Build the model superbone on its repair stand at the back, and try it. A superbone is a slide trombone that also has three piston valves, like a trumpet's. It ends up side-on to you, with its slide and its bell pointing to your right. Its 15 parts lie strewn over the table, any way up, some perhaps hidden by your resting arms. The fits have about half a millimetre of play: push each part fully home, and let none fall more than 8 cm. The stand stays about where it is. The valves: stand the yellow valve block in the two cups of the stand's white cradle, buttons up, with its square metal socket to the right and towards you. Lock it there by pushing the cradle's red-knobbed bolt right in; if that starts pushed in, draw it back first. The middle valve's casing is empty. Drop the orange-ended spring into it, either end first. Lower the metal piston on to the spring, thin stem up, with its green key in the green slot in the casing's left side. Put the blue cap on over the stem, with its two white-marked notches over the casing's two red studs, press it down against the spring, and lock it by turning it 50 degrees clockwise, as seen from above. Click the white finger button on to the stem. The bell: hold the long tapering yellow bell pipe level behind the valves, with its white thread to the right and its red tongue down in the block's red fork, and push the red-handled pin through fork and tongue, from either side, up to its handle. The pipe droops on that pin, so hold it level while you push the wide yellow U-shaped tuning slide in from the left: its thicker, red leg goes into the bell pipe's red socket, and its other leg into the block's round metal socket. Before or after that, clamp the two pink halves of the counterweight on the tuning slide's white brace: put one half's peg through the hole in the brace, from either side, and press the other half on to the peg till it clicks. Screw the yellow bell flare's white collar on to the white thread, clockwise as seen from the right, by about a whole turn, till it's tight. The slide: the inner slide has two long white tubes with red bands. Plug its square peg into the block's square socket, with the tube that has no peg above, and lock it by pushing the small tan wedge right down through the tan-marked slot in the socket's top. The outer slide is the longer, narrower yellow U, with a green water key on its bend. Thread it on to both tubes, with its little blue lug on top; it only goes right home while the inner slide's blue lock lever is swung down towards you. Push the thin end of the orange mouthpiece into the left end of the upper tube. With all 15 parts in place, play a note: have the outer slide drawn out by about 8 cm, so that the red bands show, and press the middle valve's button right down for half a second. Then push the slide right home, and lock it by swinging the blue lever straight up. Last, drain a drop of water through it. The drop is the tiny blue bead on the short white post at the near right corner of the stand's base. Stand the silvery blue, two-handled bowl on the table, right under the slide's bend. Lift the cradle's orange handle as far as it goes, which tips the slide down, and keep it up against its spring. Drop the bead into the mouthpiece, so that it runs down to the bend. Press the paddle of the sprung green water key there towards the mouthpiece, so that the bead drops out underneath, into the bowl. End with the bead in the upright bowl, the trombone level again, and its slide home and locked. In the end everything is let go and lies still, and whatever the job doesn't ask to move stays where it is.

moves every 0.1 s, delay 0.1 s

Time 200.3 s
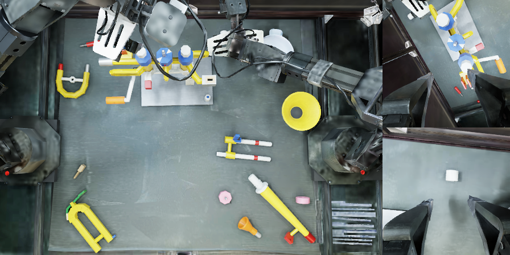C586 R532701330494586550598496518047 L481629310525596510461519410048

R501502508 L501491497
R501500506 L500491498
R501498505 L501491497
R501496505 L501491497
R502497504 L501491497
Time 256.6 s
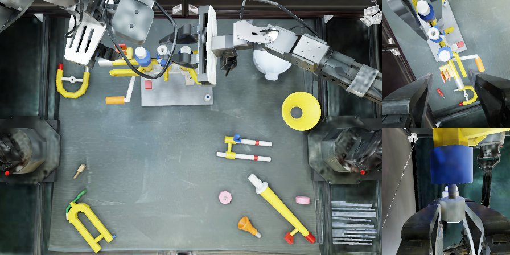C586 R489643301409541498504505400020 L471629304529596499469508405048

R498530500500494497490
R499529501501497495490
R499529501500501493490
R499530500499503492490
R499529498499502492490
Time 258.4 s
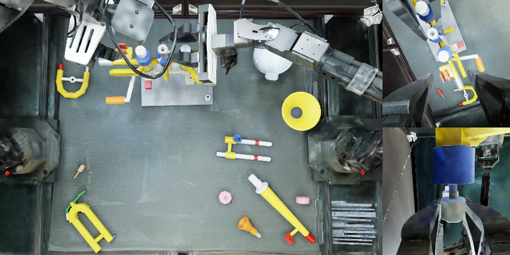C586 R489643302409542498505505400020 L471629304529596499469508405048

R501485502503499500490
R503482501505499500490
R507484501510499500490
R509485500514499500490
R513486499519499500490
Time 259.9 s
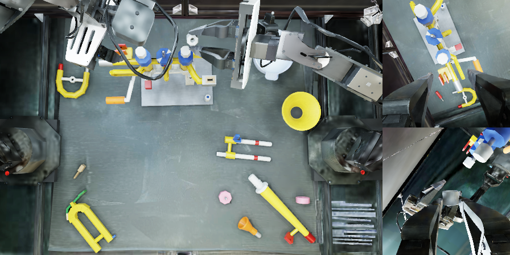C586 R506624300410532528504572431020 L473630301532594492466504406048

R513488500521503499490 L520497461484509489500
R508493500515502499490 L514497471489507492500
R504493494515502499490 L515497469488507492500
R502493487517502500490 L517496463487508491500
R501495487514501500490 L514496469489507492500
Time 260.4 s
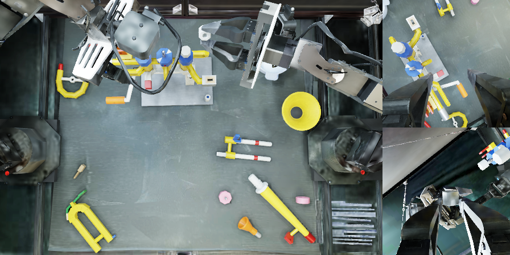C586 R510619299411523538501586449020 L480630289542587473459492409048

R498492480515500502490 L515496466489508492500
R498489475517501503490 L517495463487509491500
R497491478514500503490 L514496469489508492500
R498490475514500504490 L514497468488507492500
R501487473516501505490 L516498466487508491500
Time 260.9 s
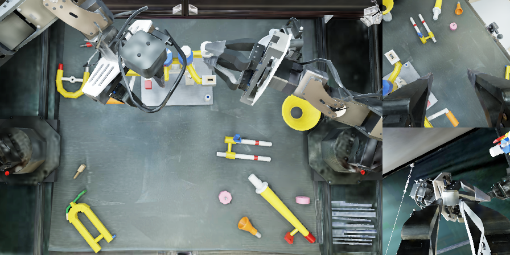C586 R510613289410510543495594467020 L488630276548575455448482416048

R500488475515500504490 L514498469489507493500
R502487473514500505490 L514497468488507493500
R505486473515502505490 L516499467487508492500
R505486473514501505490 L515500470488507493500
R507487472513501506490 L516500469487507493500
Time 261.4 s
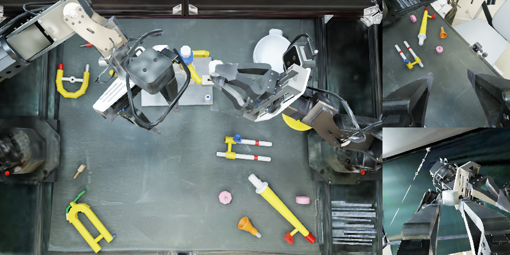C586 R513605277410491544484598486020 L495629264551560438438476425048

R510487472514502507490 L516499468487508493500
R510486472514502507490 L515500469487507493500
R510489469514501507490 L514500468487507493500
R512492466514501507490 L516499467486507492500
R510494467513501506490 L514499469487508493500
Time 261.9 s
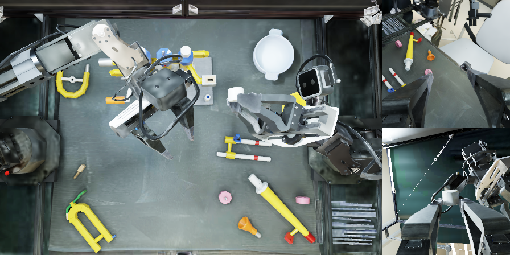C586 R520597266414472542470595502020 L502629251550542425428472436048

R505503463513500504490 L514499469487507493500
R500510461513500502490 L514499469487507493500
R497515462513500500490 L513499471488507494500
R493520462512498498490 L511499474490506495500
R490525462511497497490 L510498477491505495500
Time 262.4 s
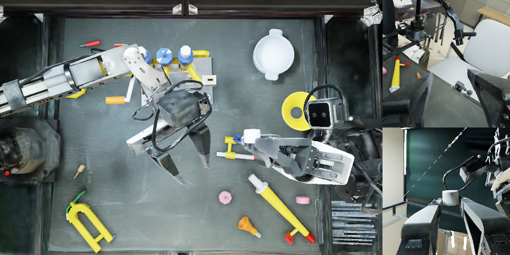C586 R524598249416458536462591517020 L509629238545522414419470450048

R488528460512497496490 L510498478491505494500
R489529459511496495490 L508498481492505495500
R490528459511495495490 L506498483493504496500
R490528459511495495490 L506498485494503496500
R490531461510495494490 L505497487495503497500
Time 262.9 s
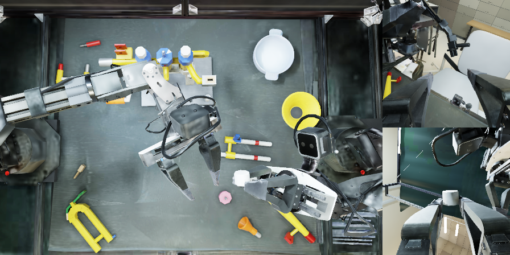C586 R521607234413458525464590524020 L513629231542511410415470456048

R490533460510494493490 L503497489496503497500
R491533462510494493490 L503497490497503497500
R491534465509494494490 L503496491497502497500
R491534470507495494490 L502495491498502497500
R492532476504495495490 L501495492498502497500
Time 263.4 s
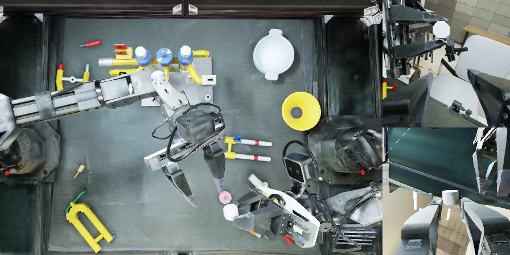C586 R519617222409462515468590529020 L514630228541507409414470459048

R494527480503496495490 L501495493499502497500
R494524485502496496490 L501495494499502497500
R495521487501497497490 L501494494499502497500
R495520490500497497490 L501495495499502497500
R496517490500497498490 L500495495499502497500
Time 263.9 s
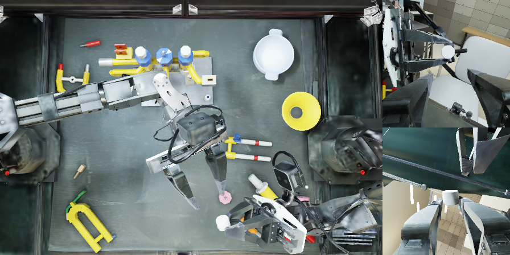C586 R517625216406467510470592525020 L515630227540505409413470460048

R497516491501498498490 L500494494499502497500
R497514492502499498490 L500495495
R497511495500499499490 L500495495
R497510497498499500490 L500495496
R497507499498500501490 L500495496
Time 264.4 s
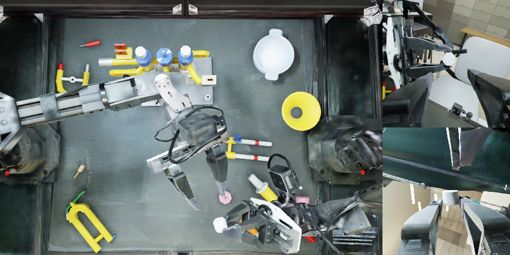C586 R517628215406468510470593521020 L515630227540505408413470461048

R498506500498501502490 L499495495
R497504500 L499495496
R497505500500500501490 L499496497
R497504499 L500496498
R497504499501500501490 L500497498
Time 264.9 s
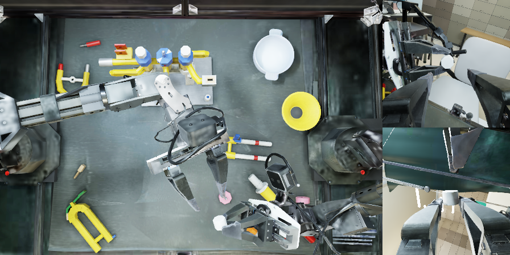C586 R517628215407466511468593516020 L515629226539504408413471461048

R497504499 L500497498
R497505499 L500497498
R497505499 L500497498
R497504499 L500497498
R497505499 L500497498
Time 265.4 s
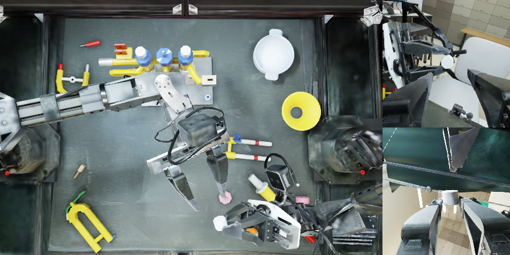C586 R517628215407465511467593515020 L515629226539504408412472461048

R497505499 L500498498
R497505499 L499498498
R497505499
R497505499
R497505499
R497505499
R498503500 L499499498
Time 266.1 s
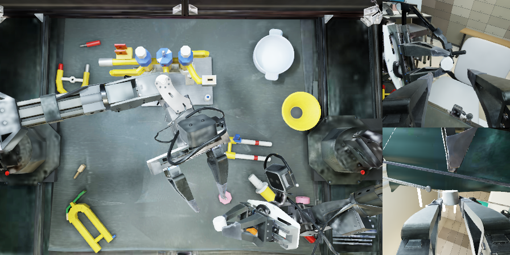C586 R516628215407465511467593516021 L515628226539504408412472462048

R498502500 L500499499
R498502500
R498501500
R499501501
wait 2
L503504494499498500500
L505506489
L504507489
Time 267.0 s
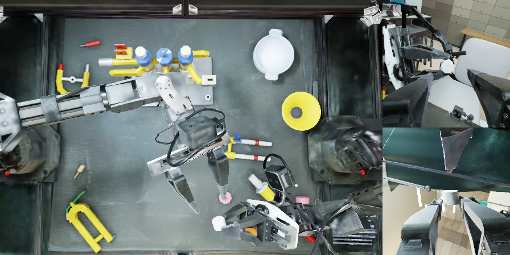C586 R516629215407465511467593516021 L516628224540502408412473461048

L503507488499499502500
L504507490
L503507492
L502507492
L503507493
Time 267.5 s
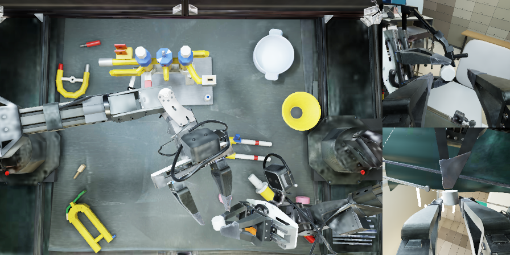C586 R516629215407465511467593517021 L517629220541502409412473461048

L503506495
L502505495
L502504495
L502503495
L502503495
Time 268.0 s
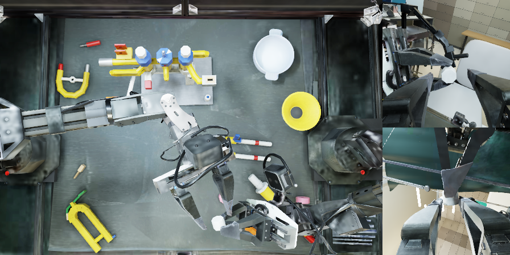C586 R516629215407465511467593517021 L518630218541502409413472460048

L502502497
L501501498
hold
hold
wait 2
L500501499500499500460
